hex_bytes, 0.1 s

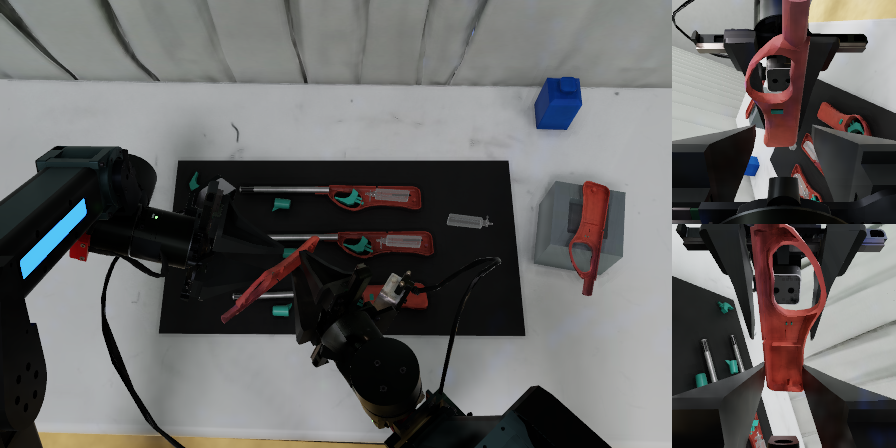R -54 691 219, -53 17 83, 32 -87 39, 30. L -91 680 222, 94 30 -14, -33 86 -38, 45. Camera 853, -2 93 37, 100 2 0

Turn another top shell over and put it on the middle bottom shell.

800800800800800800C568107FC814800800800736
